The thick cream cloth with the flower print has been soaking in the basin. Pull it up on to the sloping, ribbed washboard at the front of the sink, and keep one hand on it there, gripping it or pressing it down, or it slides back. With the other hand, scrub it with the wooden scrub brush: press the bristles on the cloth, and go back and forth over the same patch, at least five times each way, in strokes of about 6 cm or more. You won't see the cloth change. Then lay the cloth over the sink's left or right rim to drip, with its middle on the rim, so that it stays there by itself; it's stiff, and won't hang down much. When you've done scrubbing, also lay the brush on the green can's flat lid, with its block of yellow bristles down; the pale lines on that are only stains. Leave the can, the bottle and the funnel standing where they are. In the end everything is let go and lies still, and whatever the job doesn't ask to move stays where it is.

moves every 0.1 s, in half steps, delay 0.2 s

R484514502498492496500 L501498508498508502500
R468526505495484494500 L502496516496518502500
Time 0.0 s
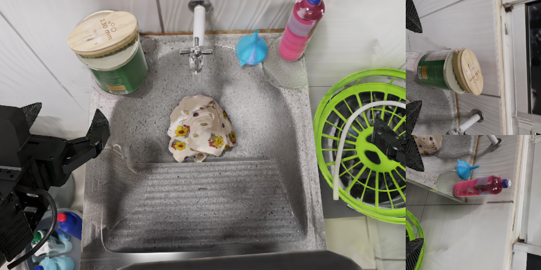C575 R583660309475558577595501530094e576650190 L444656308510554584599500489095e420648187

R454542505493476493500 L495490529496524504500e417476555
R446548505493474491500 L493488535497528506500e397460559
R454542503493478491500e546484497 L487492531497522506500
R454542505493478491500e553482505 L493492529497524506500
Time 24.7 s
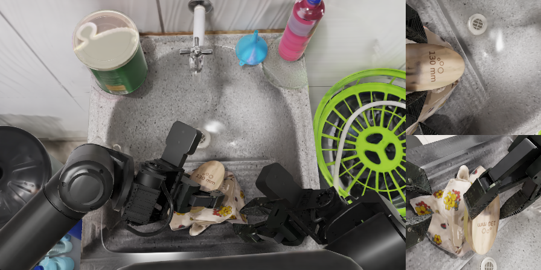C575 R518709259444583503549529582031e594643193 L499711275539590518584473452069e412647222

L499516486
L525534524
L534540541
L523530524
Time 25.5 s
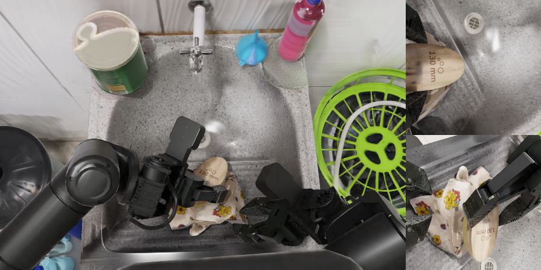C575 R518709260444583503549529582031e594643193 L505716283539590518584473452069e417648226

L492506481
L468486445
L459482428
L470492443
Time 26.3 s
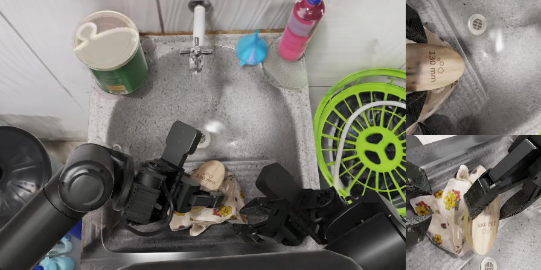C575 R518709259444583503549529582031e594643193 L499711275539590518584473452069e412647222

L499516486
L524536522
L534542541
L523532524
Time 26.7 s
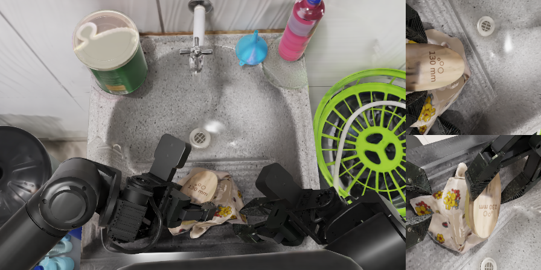C575 R518709259444583503549529582031e594643193 L499711274539590518584473452069e410646219

L521530524
L528534533
L534538541
L523530526
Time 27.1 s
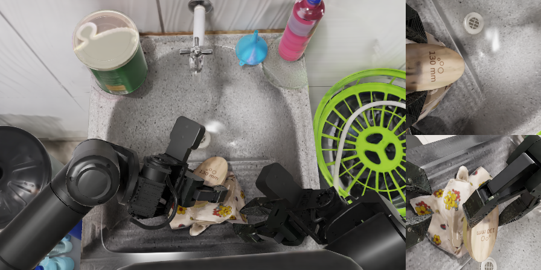C575 R518709260444583503549529582031e594643193 L504715282539590518584473452069e416648226

L492506481
L468488445
L459482428
L470492443
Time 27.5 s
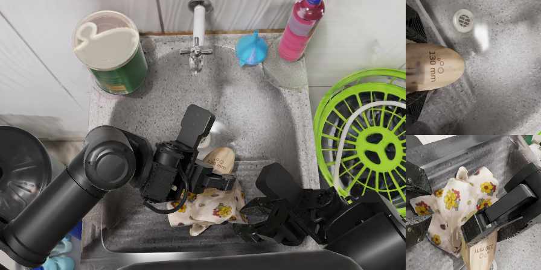C575 R518709260444583503549529582031e594643193 L505716284539590518584473452069e419648229

L470490443
L465484433
L460482426
L470492441
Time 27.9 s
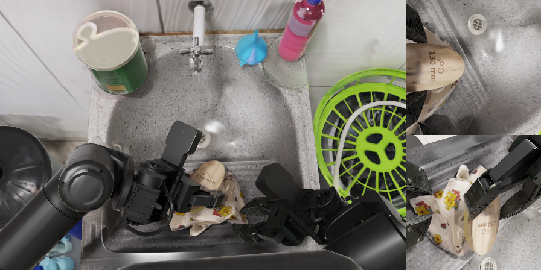C575 R518709259444583503549529582031e594643193 L499711275539590518584473452069e412647222

L499516486
L522534522
L534540541
L523532526
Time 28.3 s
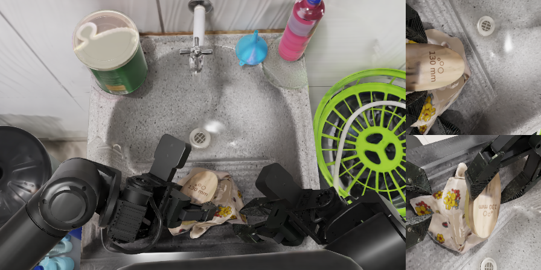C575 R518709259444583503549529582031e594643193 L499711274539590518584473452069e410646219

L523530526
L528536533
L532540541
L523530526
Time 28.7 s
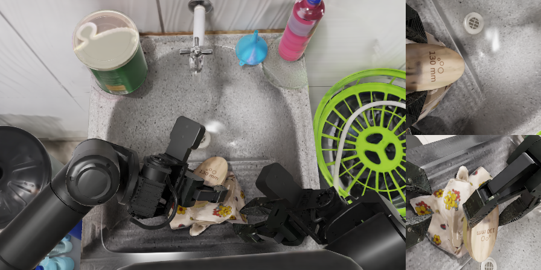C575 R518709260444583503549529582031e594643193 L505716283539590518584473452069e417648226

L492506481
L468486445
L459482428
L470492443
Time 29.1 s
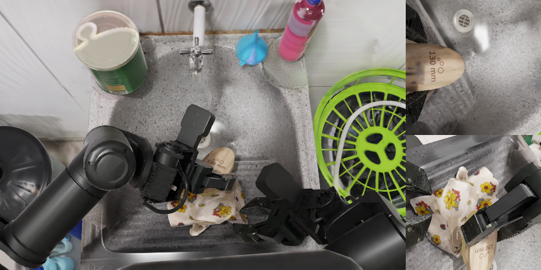C575 R518709260444583503549529582031e594643193 L506717285539590518584473452069e420648230

L472492443
L465484433
L460482426
L470492441
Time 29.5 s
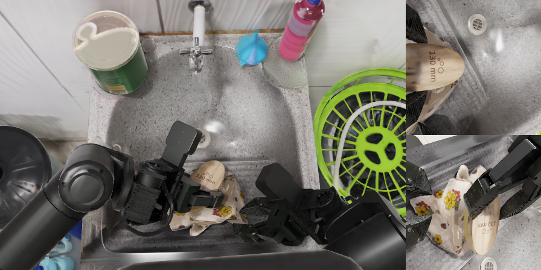C575 R518709259444583503549529582031e594643193 L500712276539590518584474452069e413647222

L499516486
L522534522
L532540541
L523532526
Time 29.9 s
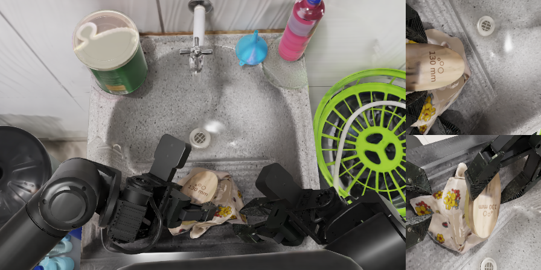C575 R518709259444583503549529582031e594643193 L499711274539590518584473452069e410646219

L523530526
L528534533
L534538541
L525530526
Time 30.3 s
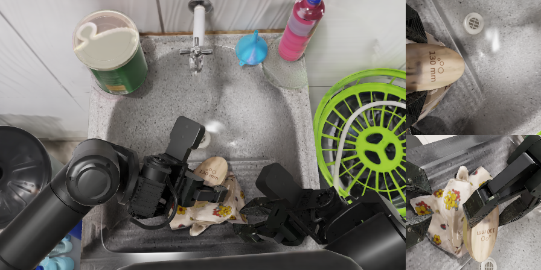C575 R518709259444583503549529582031e594643193 L504715281539590518584473452069e417648225

L492506481
L468486445
L459484430
L470494445
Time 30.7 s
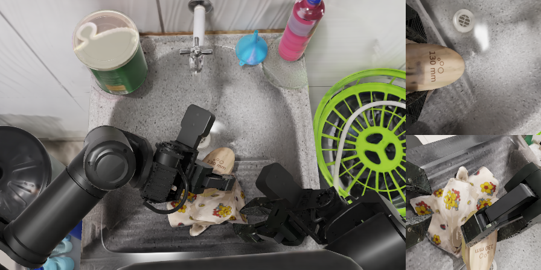C575 R518709260444583503549529582031e594643193 L505716284539590518584473452069e419648229

L470492443
L465484431
L460482426
L470490441
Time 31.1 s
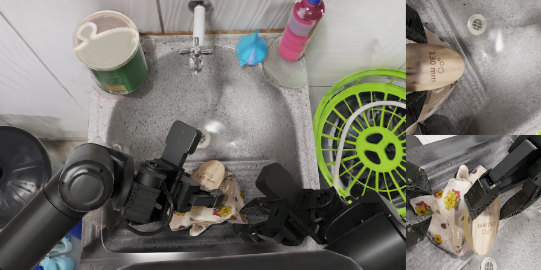C575 R518709259444583503549529582031e594643193 L499711275539590518584473452069e413647221

L499516486
L522536522
L534540541
L523530524
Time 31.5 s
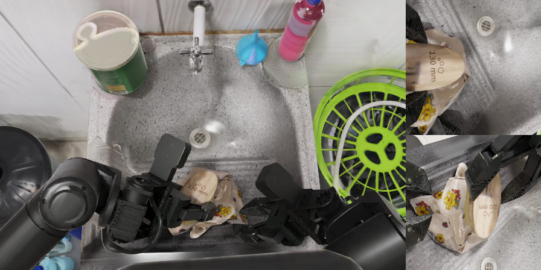C575 R518709259444583503549529582031e594643193 L499711274539590518584473452069e410646219

L523530524
L528536533
L534538541
L523530526
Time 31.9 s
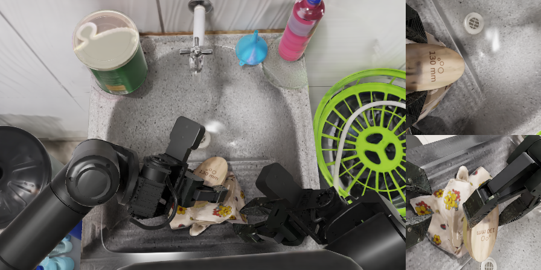C575 R518709260444583503549529582031e594643193 L505716283539590518584473452069e417648226

L492506481
L468488445
L459482430
L470492443e461490468
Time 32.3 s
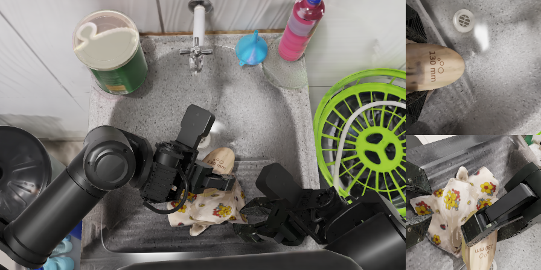C575 R518709260444583503549529582031e594643193 L505716284539590518584473452069e419648229

L470492441e461488468
L465486433
L460482426
L470490441
